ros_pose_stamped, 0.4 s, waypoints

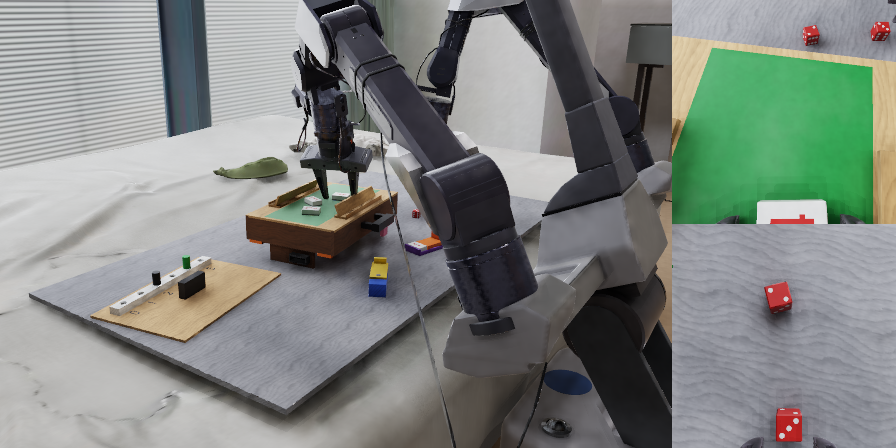R 327 -210 66, 13 3 -99, 24 -97 1, 24. L 380 -4 110, 10 -36 -93, -96 -28 1, 47. Camera -256 941 436, 54 -78 -32, -82 -57 0
right_pose: {position: {x: 0.3269, y: -0.2101, z: 0.0656}, orientation: {x: -0.991, y: -0.119, z: -0.066, w: 0.005}}
right_gripper: {position: 0.0240}
left_pose: {position: {x: 0.3803, y: -0.0042, z: 0.1096}, orientation: {x: 0.787, y: -0.587, z: 0.150, w: 0.118}}
left_gripper: {position: 0.0471}

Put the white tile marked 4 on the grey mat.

right_pose: {position: {x: 0.3267, y: -0.2105, z: 0.0654}, orientation: {x: -0.990, y: -0.124, z: -0.068, w: 0.005}}
right_gripper: {position: 0.0241}
left_pose: {position: {x: 0.3828, y: -0.0047, z: 0.1102}, orientation: {x: 0.787, y: -0.586, z: 0.153, w: 0.116}}
left_gripper: {position: 0.0000}
